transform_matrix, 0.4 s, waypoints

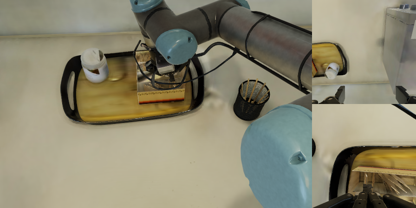R 567 -22 100, 3 -20 -98, -12 97 -21, 1. L 372 464 424, 48 0 -88, 0 100 0, 88. Camera 0 0 855, 53 3 -85, 1 -100 -2
right matrix: -0.992 -0.121 0.029 0.567 -0.124 0.971 -0.204 -0.022 -0.004 -0.206 -0.979 0.100; gripper: 0.001
left matrix: -0.879 0.002 0.477 0.372 0.002 1.000 0.000 0.464 -0.477 0.001 -0.879 0.424; gripper: 0.088

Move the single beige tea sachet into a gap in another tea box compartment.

right matrix: -0.992 -0.121 0.024 0.566 -0.123 0.971 -0.207 -0.023 0.002 -0.208 -0.978 0.091; gripper: 0.000
